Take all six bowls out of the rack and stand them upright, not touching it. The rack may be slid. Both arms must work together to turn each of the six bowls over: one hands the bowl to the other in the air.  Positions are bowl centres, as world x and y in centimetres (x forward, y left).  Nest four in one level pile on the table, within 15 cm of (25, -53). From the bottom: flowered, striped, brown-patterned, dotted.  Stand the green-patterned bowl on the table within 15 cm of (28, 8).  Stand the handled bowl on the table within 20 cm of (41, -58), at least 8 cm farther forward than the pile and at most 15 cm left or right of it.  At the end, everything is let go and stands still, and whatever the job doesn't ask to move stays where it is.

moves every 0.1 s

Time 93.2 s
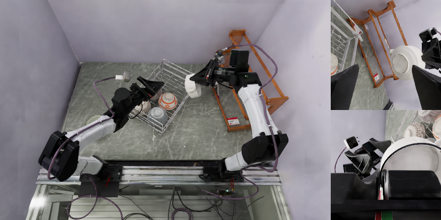C559 R540657385421541546548588504005 L503670386560497580539414468091

R546524494495498470496 L513539513496510538500
R547521494495498470496 L511539512496510538500
R547519494495498471496 L510539512496510538500
R542526495495499472496 L509539511496510538500
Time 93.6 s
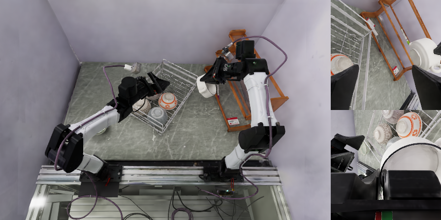C559 R551661387435561546569573501005 L507673390564510576556426463091

R537533495495499472496 L509539509496511538500
R526543493495499476496 L508538506496511536500
R517546496496499479496 L507537503495510534500
R511545498498499483496 L505535500495510531500
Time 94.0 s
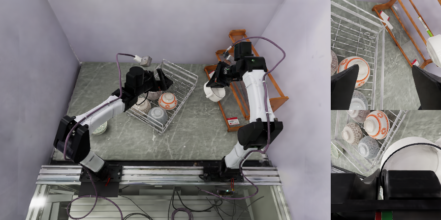C559 R561674388455579542586551495005 L511677397564526573572446456091

R504545499499499484496 L505533498495509529500
R502540502503498485496 L503532499495509528500
R502535505505499486496 L502531500495508528500
R503535505506499486496 L502530500495508528500
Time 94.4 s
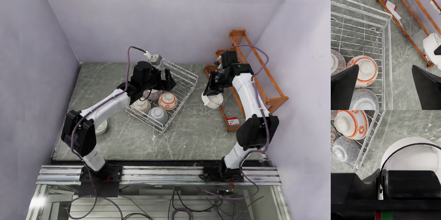C559 R561691388468587537593537494005 L515680399563536568577461450091

R503534506506500486496 L501530500495507528500
R503534506506500486496 L499529499496507528500
R503534506505500486496 L498529499496507528500
R504536507505501485496 L497529499496507529500
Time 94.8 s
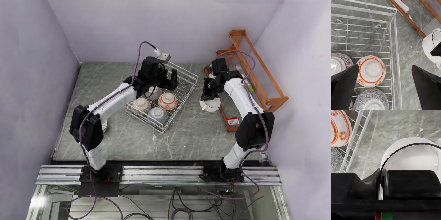C559 R561703389479590538597524495005 L518682402560546566580476444091

R505537508504501485496 L497529500495506528500
R505542508503502485496 L496534499494506528500
R505543508502502485496 L494538497493505526500
R506541507501502486496 L492540495492505524500
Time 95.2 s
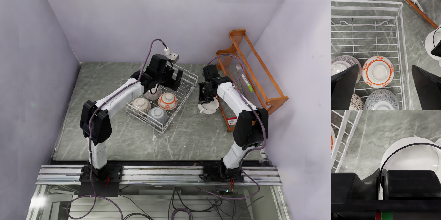C559 R560715391491591540599511496005 L521686405554554564580490441091

R507530505500502489496 L491535493492504520500
R507520504501502492496 L491533492492503517500
R508514502501502493496 L491531492492503514500
R507513499500502494496 L492530492492502513500
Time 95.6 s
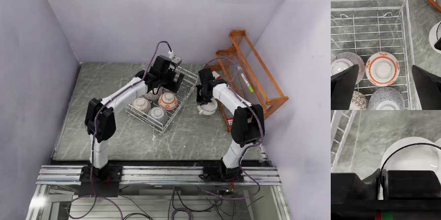C559 R561720394497591541600505496005 L521692406550561562580496440091

R506513496499502494496 L492529492492502512500
R506514495498501495496 L492527492492502511500
R506513494498501495496 L492524491492502511500
R506511494498501495496 L493520491493502510500
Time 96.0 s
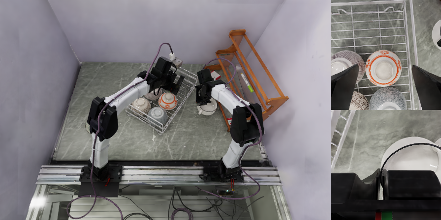C559 R561722394499591542600503495005 L521696407548564560580497440091

R506509494498501496496 L493520491493502509500
R506508493498501496496 L492521490493502509500
R506508493497501496496 L492521490493502509500
R507508492497501496496 L492521489493502509500
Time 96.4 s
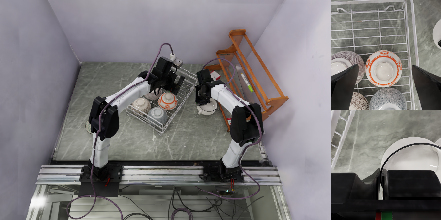C559 R561723395500591542600503495005 L521697407548565560580497440091

R507507492497501496496 L492519489493502509500
R506506492497501497496 L492518489493502509500
R506506492497501497496 L492517489494502509500
R506506492497501497496 L492516489494502509500
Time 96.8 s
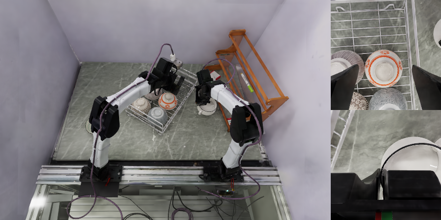C559 R561723395500591542600503495005 L521698407547565559580497440091

R506506492497501497496 L492515489494502508500
R506506492497501497496 L492515489494502508500
R506506493497501497496 L491515489494502508500
R505505493498500497496 L491515489494502508500
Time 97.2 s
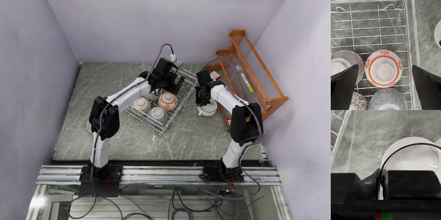C559 R561724394501591542600501494005 L521698407547565559580497440091

R504503495 L492515489494502508500
R503502496 L491515489494502508500
R502501497 L491515489494502508500
R502500497 L491515489494502508500
R501500497 L491515489494502508500
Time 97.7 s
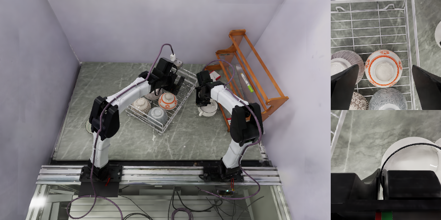C559 R562724393502591541600501494005 L521698407547565559580497439091

R501500497 L491515489494502508500
R501500498 L492514490494502508500
R501500498 L493512491495502507500
R501500498 L495509493496501505500
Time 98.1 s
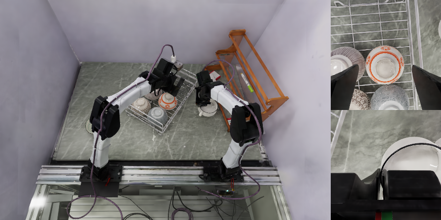C559 R562724393502591541600500494005 L520701406545569557579499438091

R502500498 L496506494497501504500
R502500498 L496504495497500503500
R501500498 L497504495497500502500
R501500498 L497504495497500502500
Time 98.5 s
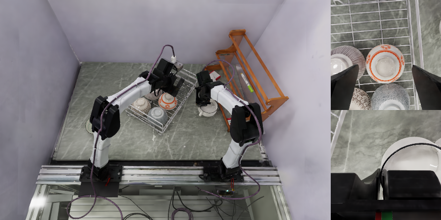C559 R562725393502591541600500494005 L520701405545569556578500438091

R501500498 L497504495497500502500
R501500498 L497504495497500502500
R501500498 L497504495497500502500
R501502498 L497506496497500502496
R501503498 L497509496496500503500
R501510499499500501496 L497517497495500504480
R500516500500500503496 L498525499494500504483
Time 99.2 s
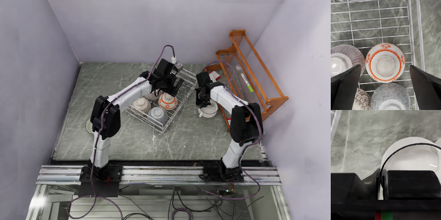C559 R562726392503592539600500494005 L520703405544571555578500438078

R500520502501500504496 L497531499493500505476
R499521503501500505496 L497531499493500505488
R498517506501500505496 L496527498494500505491
R495511508502499506496 L497519497495500503500
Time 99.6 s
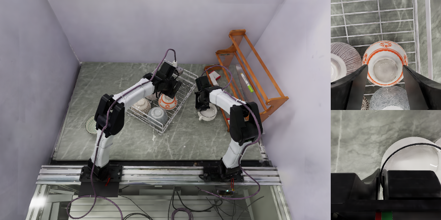C559 R563732390503592538600500494005 L520711405541575551578500438060

R496507508502500506496 L496515497496500503500
R497505507502500505496 L496513497497500502500
R498504506501500505496 L496514497496500503500
R499505505501500505496 L496516497496500503500
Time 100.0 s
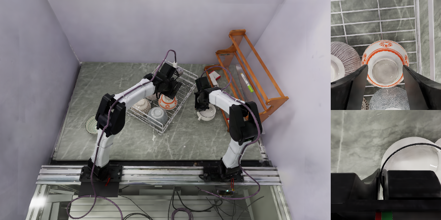C559 R562734391501592540600501494005 L520713405540576551578500438060

R499505504500500505496 L496518497496500503500
R499505504500500504496 L496516497496500503500
R499505503500500504496 L496513497497500502500
R499505503500500504496 L496511497497500502500
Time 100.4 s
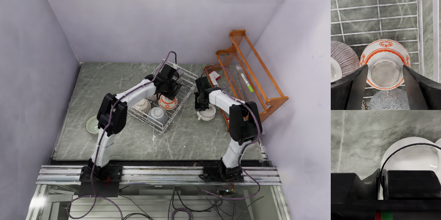C559 R562734392501592540600501494005 L520716405539578549578500438060

R499505503500500504496 L496509497497500502500
R499505503500500504496 L497508497497500502500
R499505503500500504496 L497508497497500502500
R499505503500500504496 L497507497
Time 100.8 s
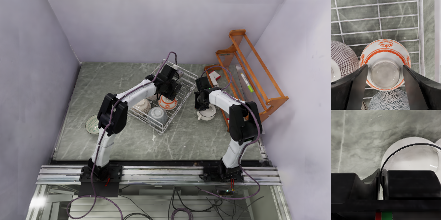C559 R562734392501591541600502494005 L520717405539578549578500438060

R499505502499500504496 L496505497
R500505501499500503496 L496503497
R499505500 L497503497
R499505500 L497503497
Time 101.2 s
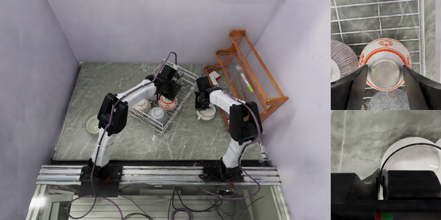C559 R562734392499591541600503494005 L520718405538579548578500438060

R499505500 L497502498
R499505500 L497502498
R499505500 L498502498
R499505500 L498502497
R500505500 L498502498
R500505500 L498502498
R500505500 L498502498
R499505500 L498502498
R499505500 L498502498
R499505500 L498502498
R499505500 L499501498
R499505499 L499501499
R499505500 L499501499
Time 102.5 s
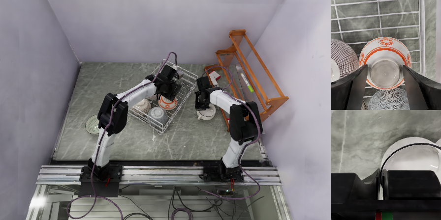C559 R562734392499591541600504494005 L519718405538579548578500438060

R500505500
R500505500
R500505500
R500505499499500501514 L500501499500500500460
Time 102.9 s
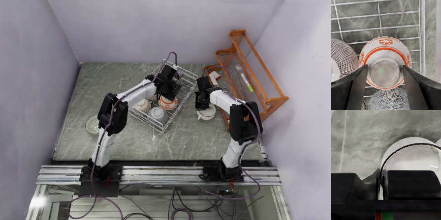C559 R562734393499591541600504494005 L519718405538579548578500438057

R500505499499500501512 L500501499500500500460
R500505499499500501510 L499504498499500500460
R499503497 L498507497499500501460
R499500497 L498507497499500501460
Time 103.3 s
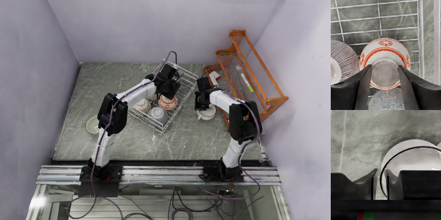C559 R562735393498591542600505494016 L520716405538579548578500438047

R500500496 L498507497499500501460
R500496496 L498504497
R500492495 L498501498500500500490
R500477495 L498488499502500498490
R499463495 L498476500504500497490
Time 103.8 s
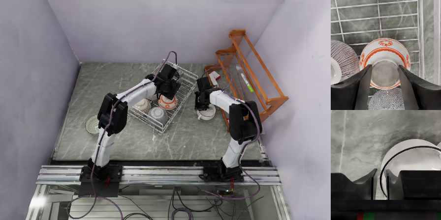C559 R562734393498591541600505494016 L520716405538579548578500438047

R496447494498499506500 L498456500508500494490
R492434493501498511500 L498435500511500491490
R487431486501498518506 L496415498515500489490
R489447485500498515506 L497417499515500488490
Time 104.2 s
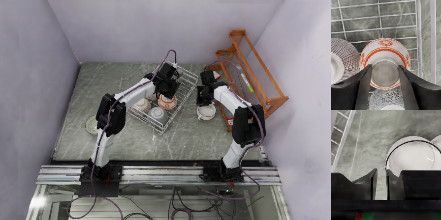C559 R561721393490590543599513495019 L519711404540577550578500438047

R491465486499499510505 L498427501514500489490
R487467484498498514500 L498424501515500488490
R483459481499498520500 L496426498514500486490
R478445480501498527500 L494418495514499483490
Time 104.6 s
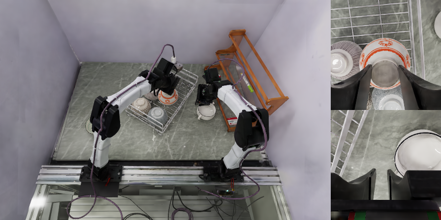C559 R558715391479588541597525496021 L518699404544571555578500438047

R482449484502499522508 L494423496513499484490
R479448483502498523508 L492431493510498480490
R477450481500497525506 L491446491505496477490
R480458483499497521500 L493461493503496479490
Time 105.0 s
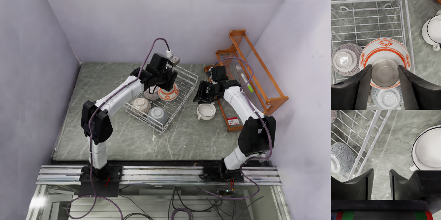C559 R553704388461581544590544497029 L516688401550564558579494438047

R480451482501497523500 L495465492501496476490
R478445481502497526500 L498462492501496471490
R480452483501497522500 L500460493503497473490
R480448482502497524508 L498455493502496471490
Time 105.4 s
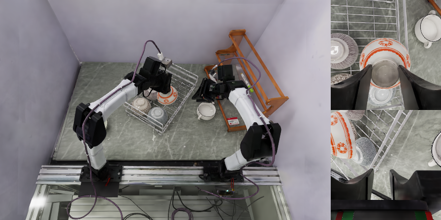C559 R550695385447572544580560498030 L513689397555563555580479443047

R477447481502496526508 L500451493503496468490
R480454484502497522506 L501454494504497471490
R480451482503496524505 L499456491502497470490
R479450480502496526500 L500454491502497468490
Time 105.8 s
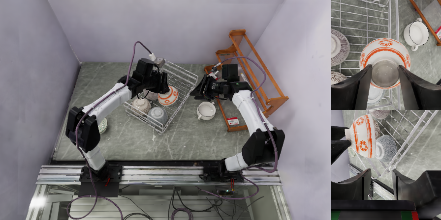C559 R545684383434559546567574501039 L511688394563555555578462449047

R482459481501496522500 L501457493503498472490
R481454481501496524500 L499456491503498471490
R480449480502496526500 L500453490503497468490
R483457482502496522500 L500456491504498472490
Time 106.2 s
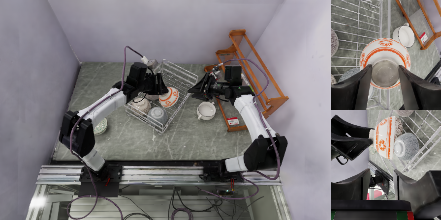C559 R540676380423545546551586502041 L510687391569548555572446457047

R481452481502495524507 L498455489503498470490
R478448481503495525507 L498452489503498468490
R470452481503495523507 L496454485501497465490
R465456482503495520500 L494454483500497464490
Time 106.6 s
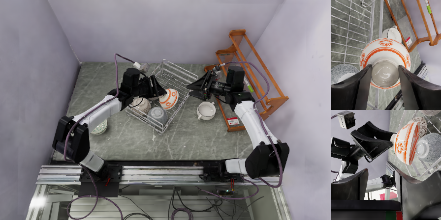C559 R536666378416528547533594503048 L508687387574538555562429466047

R470464484503495514500 L498452488503498470490
R476473488502496510500 L498450488504499469490
R484482492502499506500 L496450487504498468490
R488486493502499503500 L492454483502498465490
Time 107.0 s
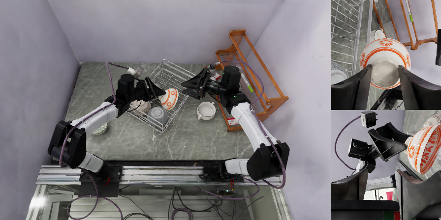C559 R529661376413520544524597506049 L507685384578527557548416475047

R491490493 L490455481501497465490
R496491494 L493453486504498470490
R497491495 L494451487506499472490
R497491494 L494450488507499474490
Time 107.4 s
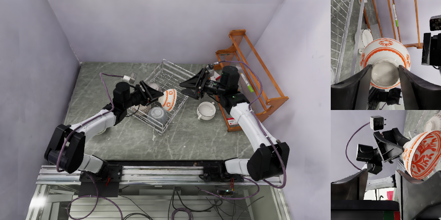C559 R528661376412519544524597506049 L506684381579516559531406484047

R497491494 L492454486506499475490
R497491494 L492458487506499478490
R497491494 L491459488506499479490
R497491494 L491460488506498479490
